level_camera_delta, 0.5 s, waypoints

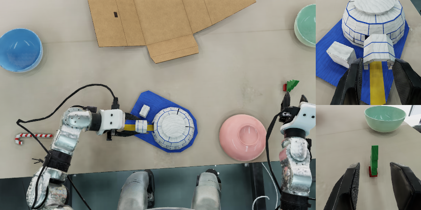R 366 749 192, 23 27 93, 97 0 -24, 36. L -59 790 119, 89 45 -2, -2 0 -100, 33. Camera 826, 0 98 22, 100 0 0

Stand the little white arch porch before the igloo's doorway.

R500500500500500500499 L513511500500499501467
